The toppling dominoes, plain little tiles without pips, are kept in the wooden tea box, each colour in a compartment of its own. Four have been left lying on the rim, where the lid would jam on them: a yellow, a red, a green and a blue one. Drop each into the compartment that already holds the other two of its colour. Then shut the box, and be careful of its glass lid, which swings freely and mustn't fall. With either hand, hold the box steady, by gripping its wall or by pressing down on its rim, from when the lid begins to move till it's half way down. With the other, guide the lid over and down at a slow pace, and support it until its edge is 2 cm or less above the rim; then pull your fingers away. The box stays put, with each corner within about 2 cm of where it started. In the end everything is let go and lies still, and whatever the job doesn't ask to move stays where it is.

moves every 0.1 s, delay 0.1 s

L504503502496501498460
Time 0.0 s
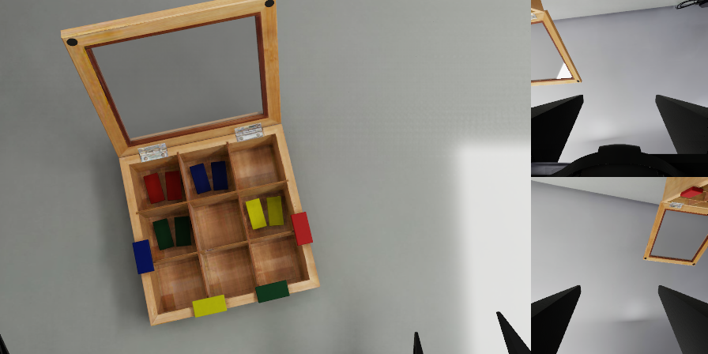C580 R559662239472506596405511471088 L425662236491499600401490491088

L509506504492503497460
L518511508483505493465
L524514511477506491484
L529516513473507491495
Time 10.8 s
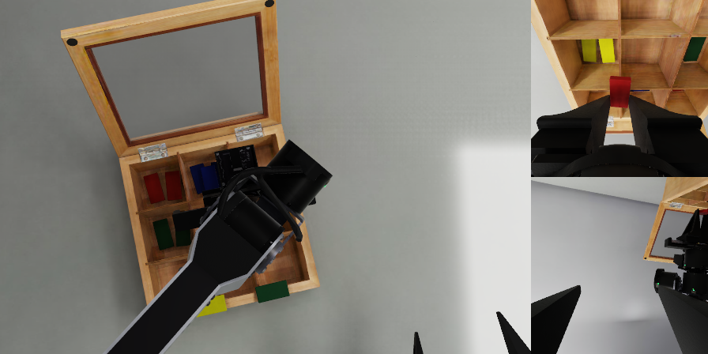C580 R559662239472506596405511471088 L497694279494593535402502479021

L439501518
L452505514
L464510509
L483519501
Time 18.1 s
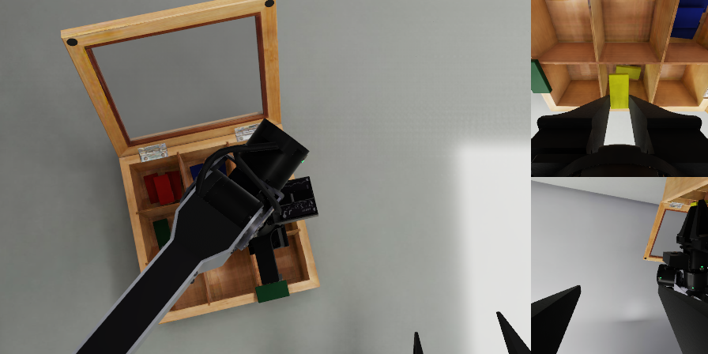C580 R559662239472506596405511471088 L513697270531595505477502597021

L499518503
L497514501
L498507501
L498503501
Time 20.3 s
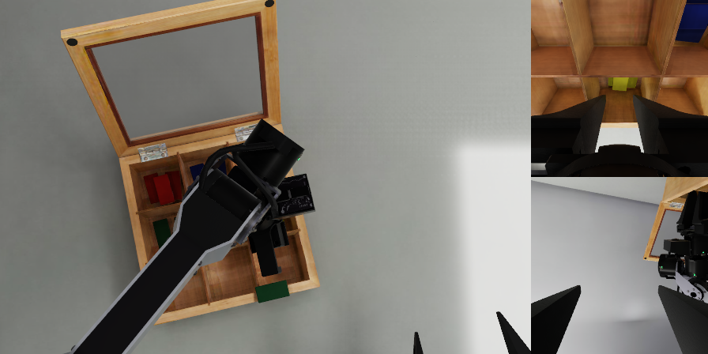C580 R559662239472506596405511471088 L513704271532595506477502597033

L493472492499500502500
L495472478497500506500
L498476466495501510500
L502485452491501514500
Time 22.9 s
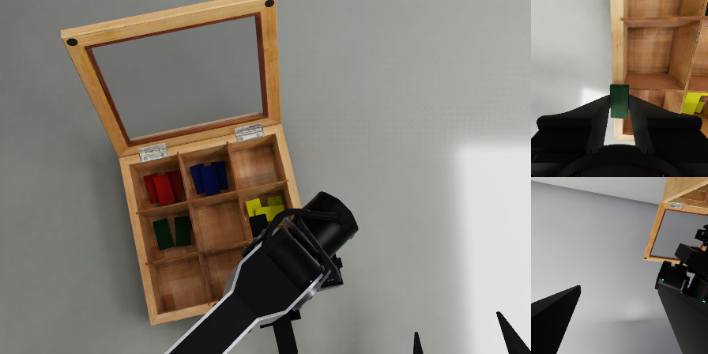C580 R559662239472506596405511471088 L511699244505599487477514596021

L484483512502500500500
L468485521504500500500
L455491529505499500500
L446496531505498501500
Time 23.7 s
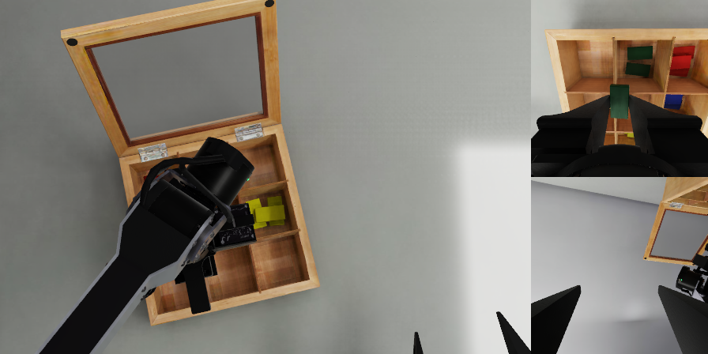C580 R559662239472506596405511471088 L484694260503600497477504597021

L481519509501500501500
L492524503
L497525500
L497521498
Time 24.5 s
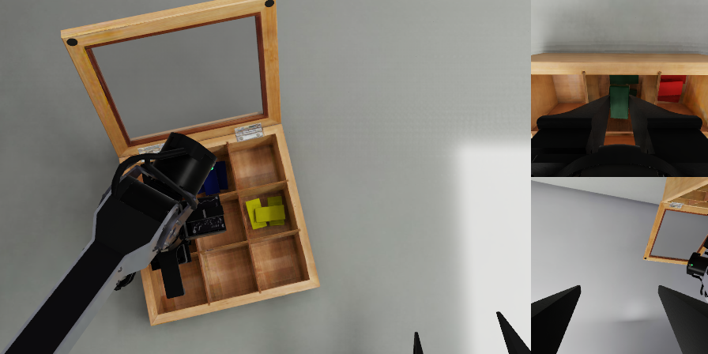C580 R559662239472506596405511471088 L477705263502600499476501597021

hold
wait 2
R495505503496499501460 L499500501500500500514
R489510505491499502460 L500500500500500500513
R477522511481498503460 L500495500500500500509
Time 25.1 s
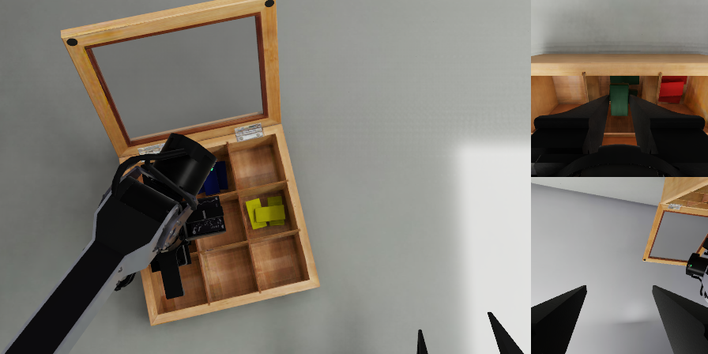C580 R558664240471509595405509471065 L477705263502600499476501597028

R467528515474497503478 L500489501
R460536519469497501490 L499478502500499499500
R458538521467499499500 L499468504500499497500
R454541523466501496500 L494462513499496491500
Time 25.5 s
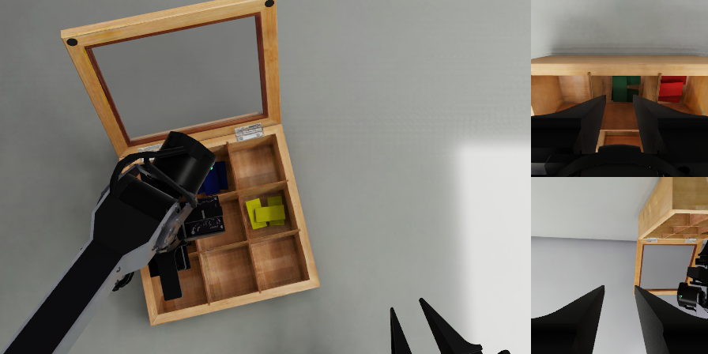C580 R546675244468538587405495468034 L476701262502600497476503597033

R452543524466501493500 L489462520497494485500
R453543524470502490500 L479466530496490478500
R456541524474503489500 L476469534495488473500
R469532521483502492500 L472470537496488471500
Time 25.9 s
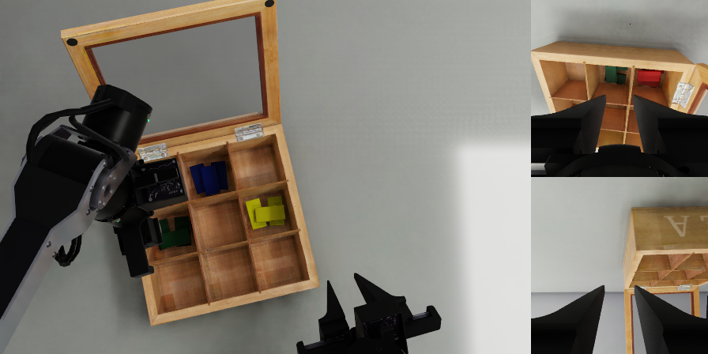C580 R530690251476572565404492474034 L472687270526596494470514595033

R481525519491501495500 L472472537498488471500
R490519516497500498500 L473471537501488472500
R495518513 L473471537502489472500
R497513510 L473471537505489471500
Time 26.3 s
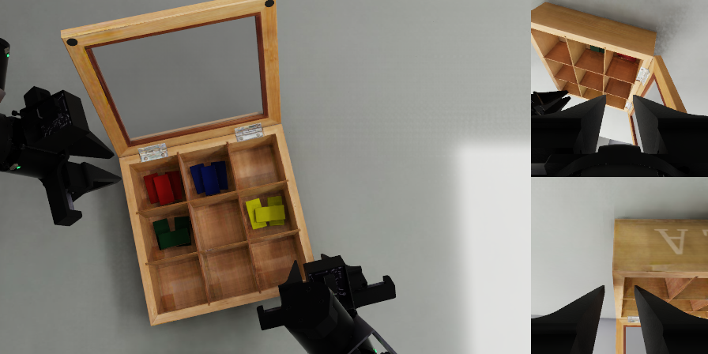C580 R523700257482581556403496475034 L461676283563578500465528589033

R499509507 L472473537506488471500
R499504504 L474475534508489475500
R499501502 L478477533509491477500
R499500502 L491486524507494484500
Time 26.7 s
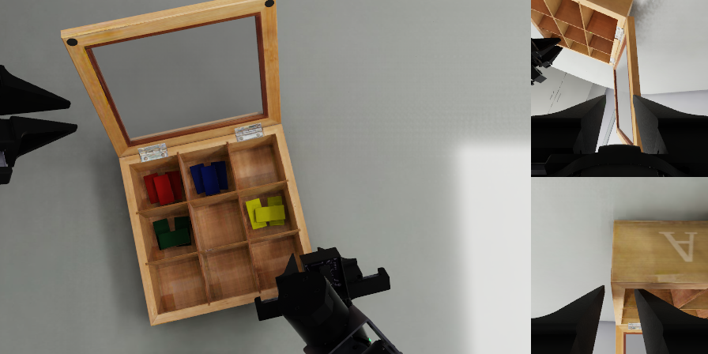C580 R522703259482581556403496475034 L451665296586548517464533588033

R499500502 L501495517504495490500
L513502509502498495500
L520506504
L523507503
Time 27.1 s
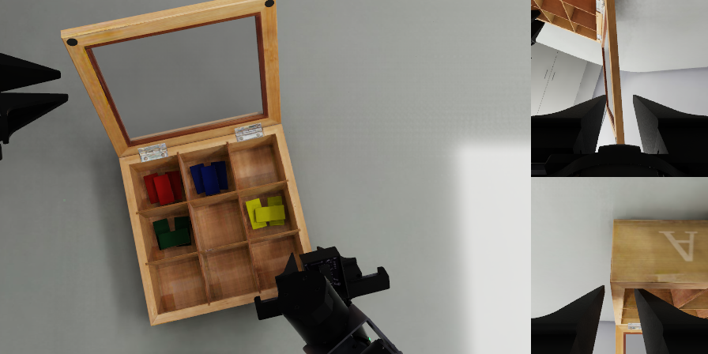C580 R522703259482581556403496475034 L450664303590536525463532587033

L521507503
L514506502
L510504501
L505501500
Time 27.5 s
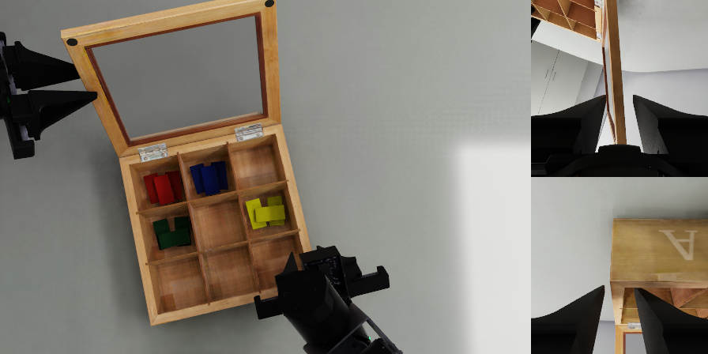C580 R522703259482581556403496475034 L457666305590536525464532588033

L503499499
hold
hold
hold
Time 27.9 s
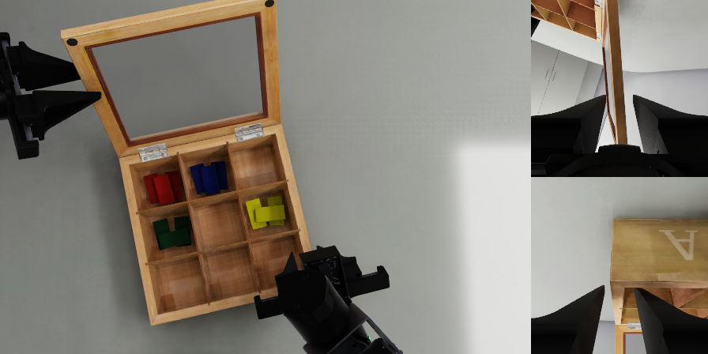C580 R522703259482581556403496475034 L458667304590536525464532588033

hold
R500500500499500500466 L502498500500500500477
R500500500499500500466 L502497500500500500477
R500500500500500500481 L501498500500500500486
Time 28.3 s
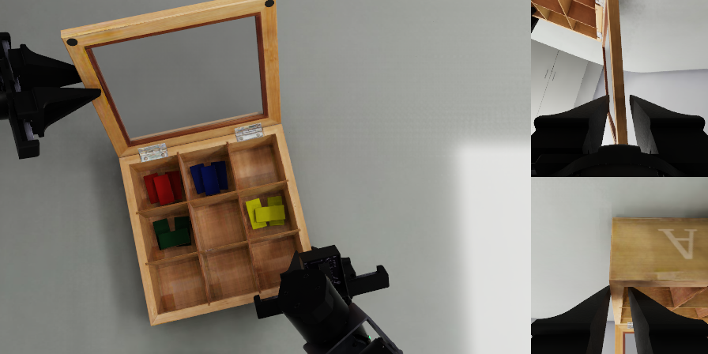C580 R522703259482581556403495475016 L458666304590536525463532587019

R499500499500500500489
R500500499500500500489
R500500499500500500489
L501498498501501500505
L501498497502501500500
L502496493505501500500
L502495490508502501500
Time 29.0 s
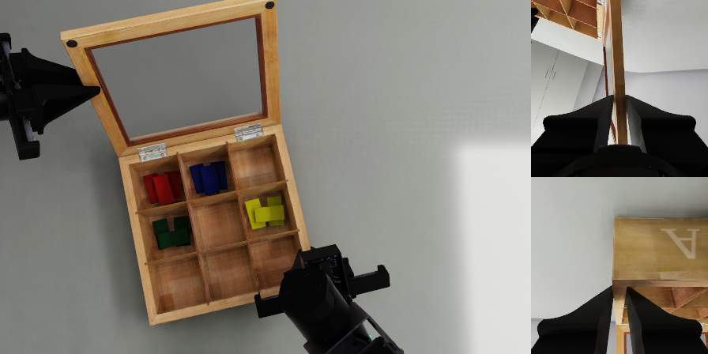C580 R522703260482581556403495475012 L458666304590536525464531588014

L503494487511502502500
L503494486512502501500
L504494484512503502500
L504495484512503502500
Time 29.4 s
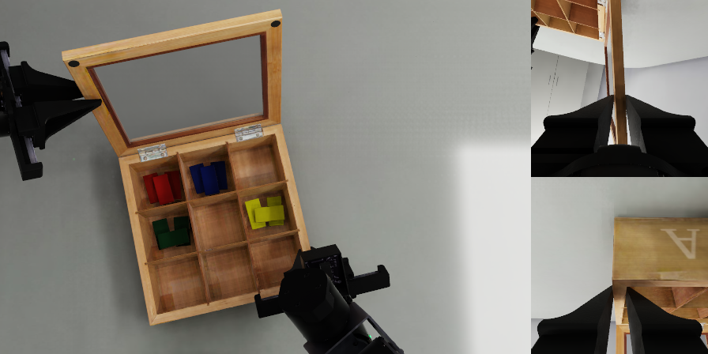C580 R522703260482581556403495475012 L459664299590535527465519592014

L504495484512503502500
L504496484513503502500
L504497484512502502500
L504497483512502502500
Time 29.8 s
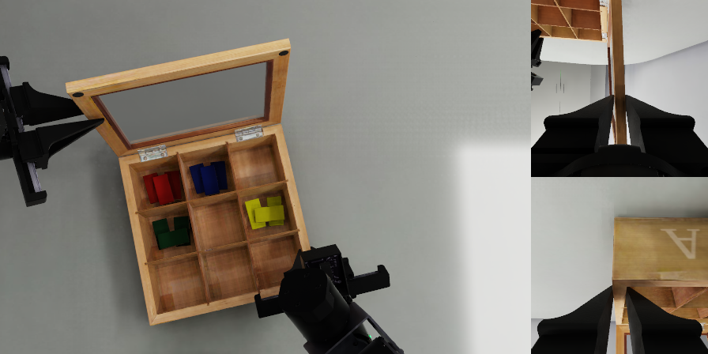C580 R522703260482581556403495475012 L461663293589533530467504594013

L504498483512503502500
L504499483512503502500
L504499484512503502500
L504500483512503502500
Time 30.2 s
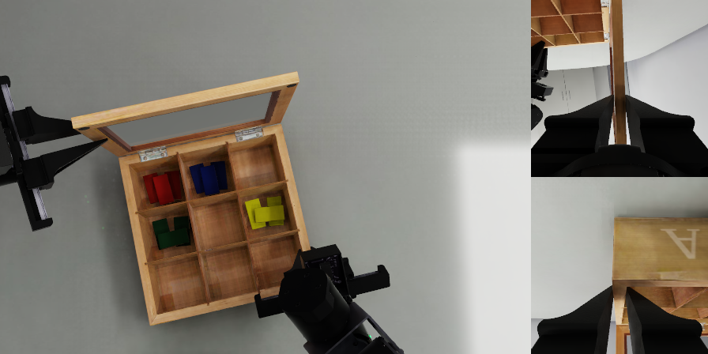C580 R522703260482581556403495475012 L462663287589532532470488595013

L504501483512503502500
L504501483512502503500
L503502484512502503500
L504503484512503503500
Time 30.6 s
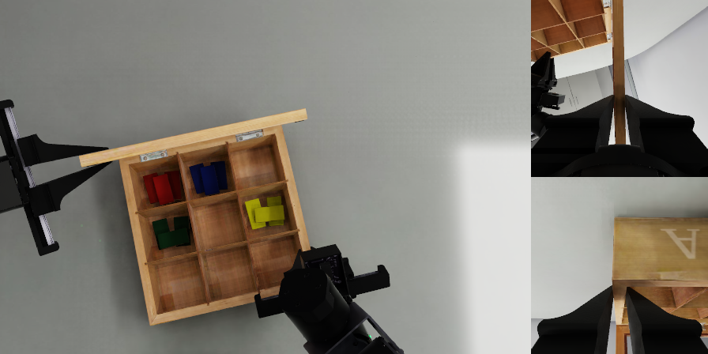C580 R522703260482581556403495475012 L463664281589531534474473592012

L503504484512503503500
L504504484512502503500
L504505485512502503500
L503505485512503503500
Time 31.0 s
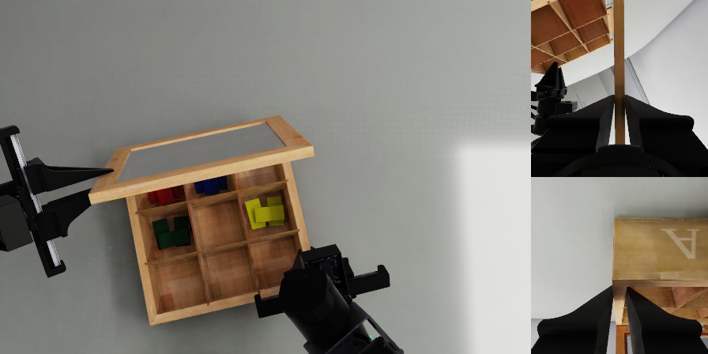C580 R522703260482581556403495475012 L465666276588530536478458588012

L503506485511503503500
L503506486511502503500
L503507486512502503500
L503508486512502503500
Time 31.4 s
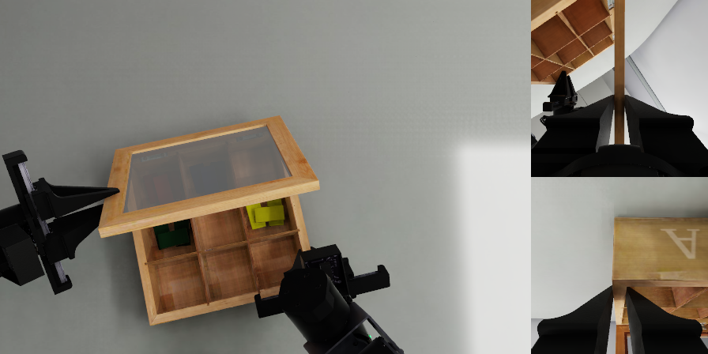C580 R522703260482581556403495475012 L466669270588528538483444581012

L503509486512502503500
L503509487512502504500
L503508489511502503500
L502507490509502503500
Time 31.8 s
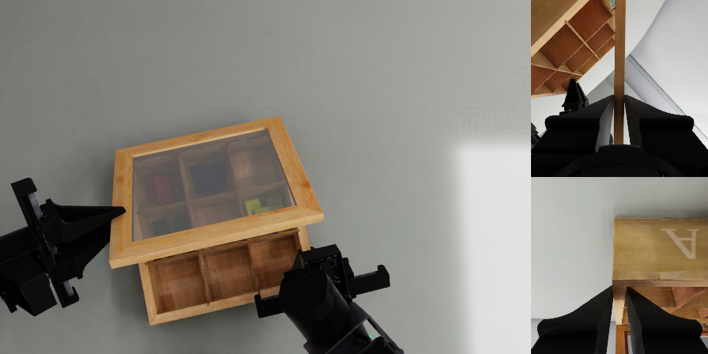C580 R522703260482581556403495475012 L467673266587527540488432572012

L502506492506501502500
L501503495505501501500
L501500498503501501500
hold
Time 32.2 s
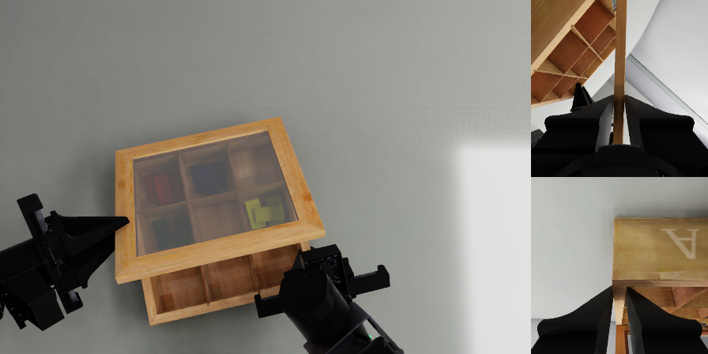C580 R522703260482581556403495476012 L467675263587527541490427567012

hold
hold
R500500500500500500522 L500499500501500500514
R500500500500500500522 L500499500501500500506
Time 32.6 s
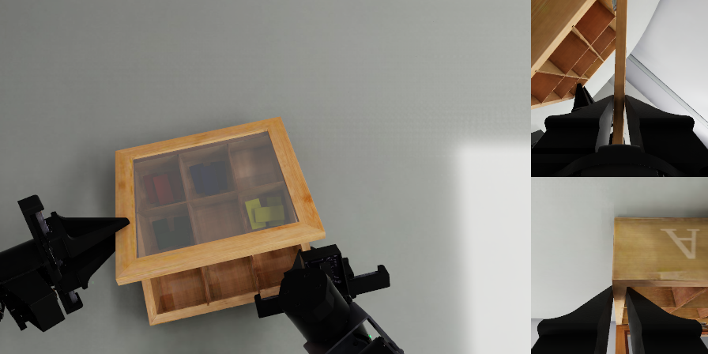C580 R522703260482581556403495476014 L467675263587527541491427567014

R500500500500500500517
hold
hold
hold
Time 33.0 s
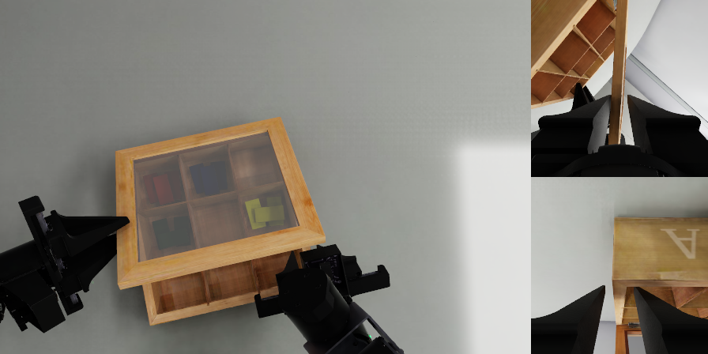C580 R522703260482581556403495476032 L468675263587527541491427567019

hold
R501497498
R501493495
R503486489
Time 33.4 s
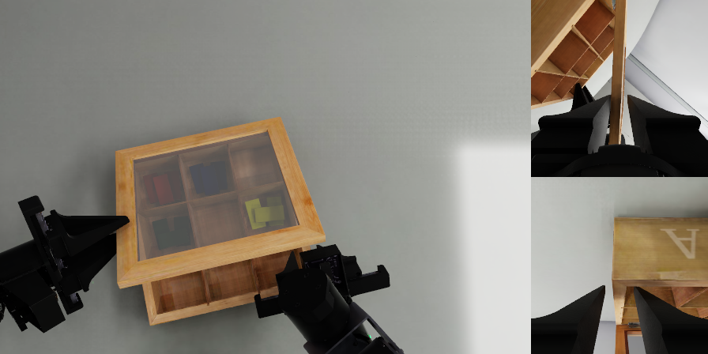C580 R522703259482581556403495475033 L468675263587527541491426567019

R504479485
R511477476 L500501499502500500500
R517478470 L500502497503501501500
R523487463 L500507494506501502500
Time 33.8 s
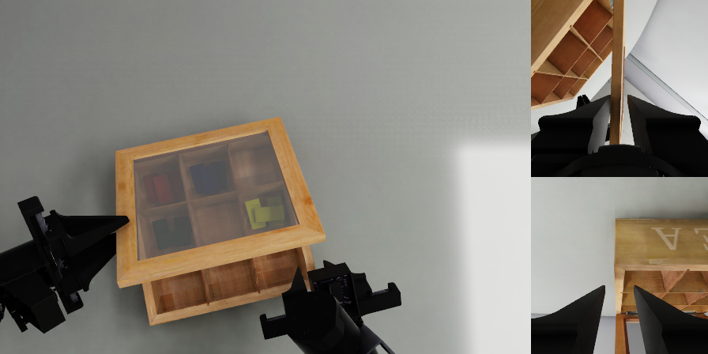C580 R524695252481581556403495475033 L468675263587526542491425565019

R525494460 L501510492508501503500
R521502467 L502514490509501504500
R515505477 L502516489509501504500
R508504489 L502517490509501504500
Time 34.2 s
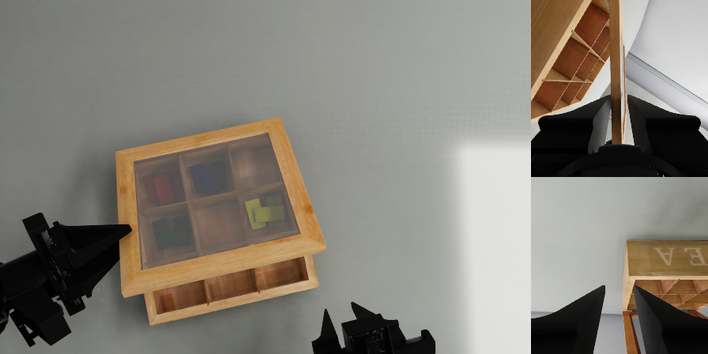C580 R532692240480580556403494475033 L468678261587525544496417555019

R505503495 L502518490509501504500
R502501499 L501518491509501504500
L501519492509501504500
L501518493509500504500
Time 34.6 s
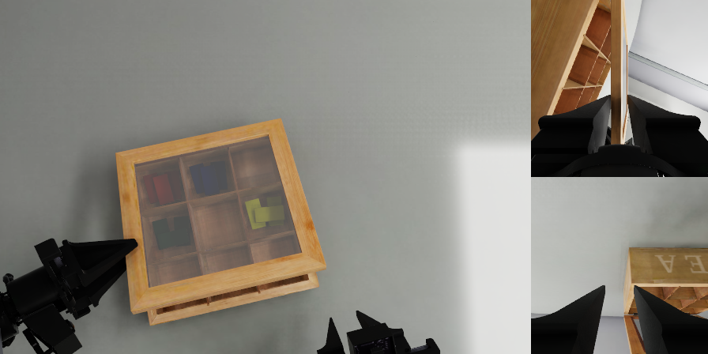C580 R533693238481581556403495475033 L469684257586523545502409542019

L501519494509500504500
L501518494509500504500
L501517495508500504500
L500515496507500504500
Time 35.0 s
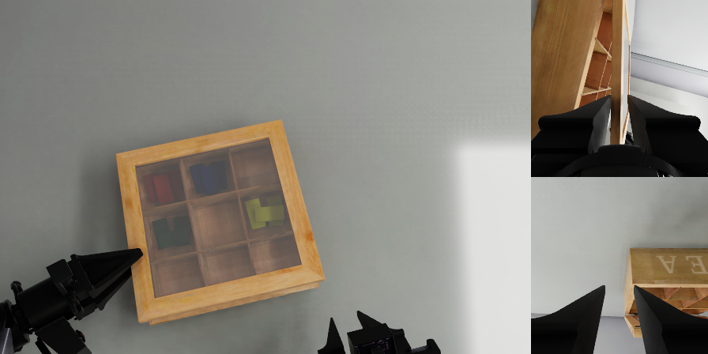C580 R534694238481581556403495475033 L469689255585521548508405529019

L500514497506500503500
L500512498505499503500
L500511498504499503500
L499508498503500502500
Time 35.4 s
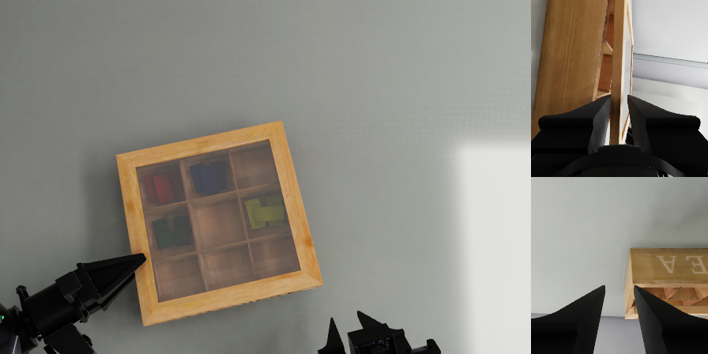C580 R534694238481581556403495475033 L469694254584521550512403521019

L498506498
L495504496
L494502495
L490502494
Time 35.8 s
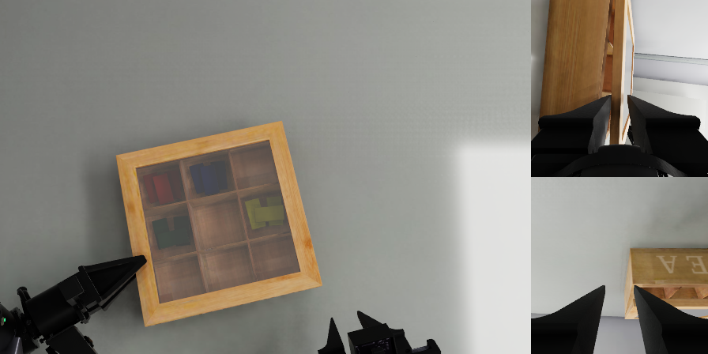C580 R534694238482581556403495475033 L469695254584521550514403518019

L489501493
L485497491
L484493489
L482486489
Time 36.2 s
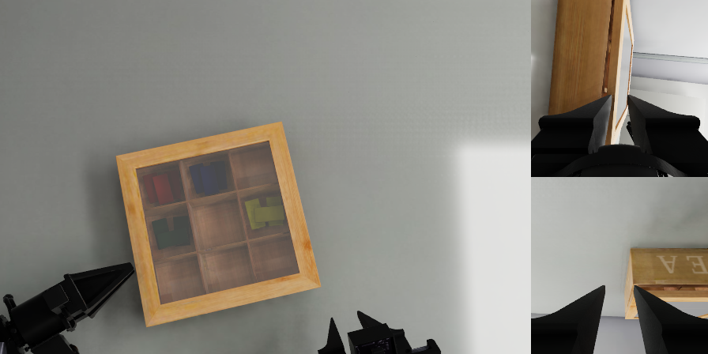C580 R534694238482581556403495475033 L464694251584520550514402516019

L483483488
L487483491
L491488493
L495496496
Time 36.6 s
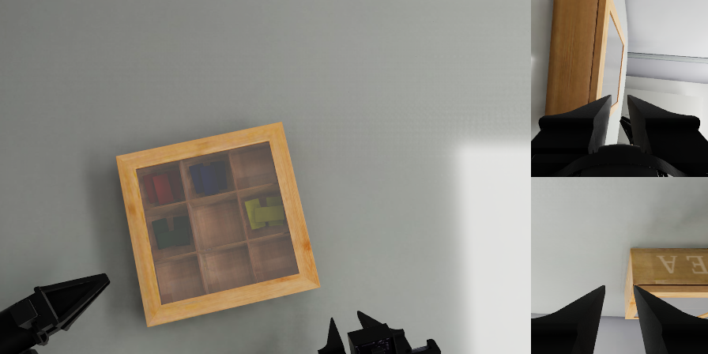C580 R534694238482581556403495475033 L459687248584520550514402516019

L498500498
L499502498
L500503498
L500503498
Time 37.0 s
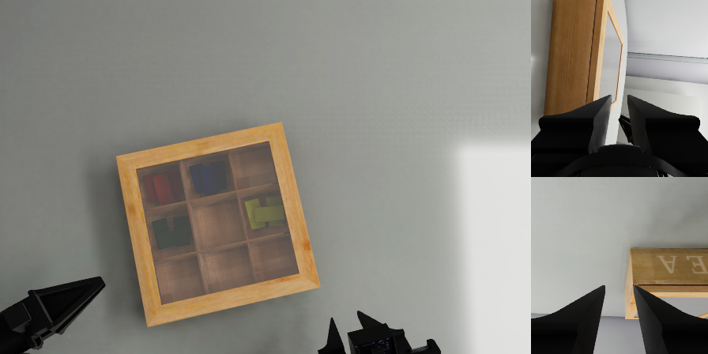C580 R534694238482581556403495475033 L458686247584520550514402516019

L500503499
L500502499
L500502499
hold
hold
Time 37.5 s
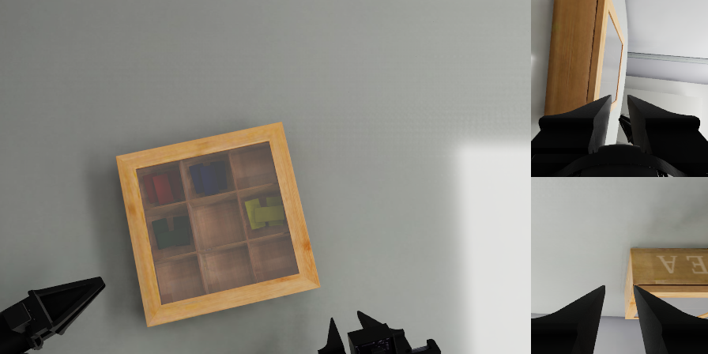C580 R534694238482581556403495475033 L458686247584521550514402517019

hold
hold
hold
hold
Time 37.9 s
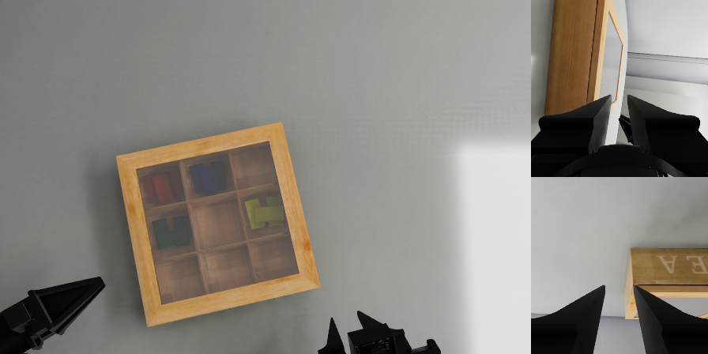C580 R534694238482581556403495475033 L458686247584521550514402517019

hold
hold
hold
hold
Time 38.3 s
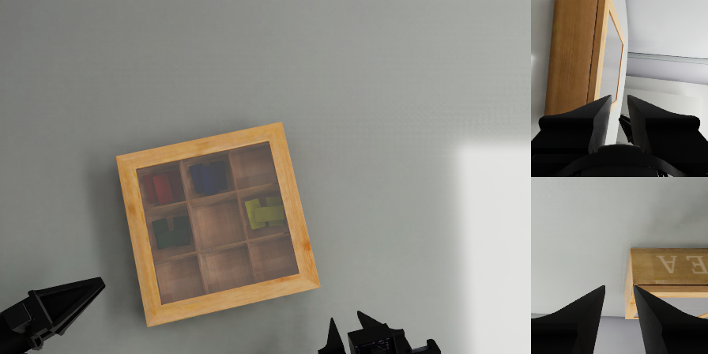C580 R534694238482581556403495475033 L458686247584521550514402517019

hold
hold
hold
hold
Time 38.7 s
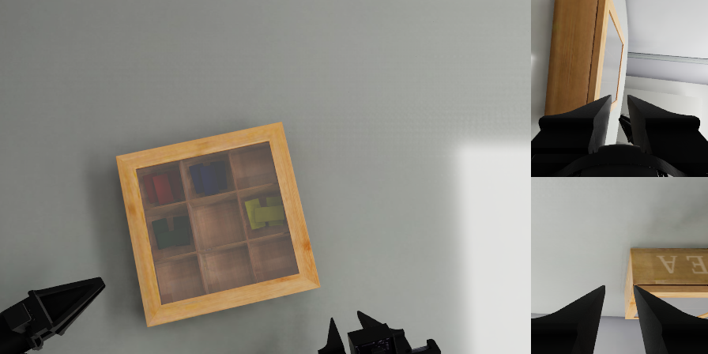C580 R534694238482581556403495475033 L458686247584521550514402517019

done
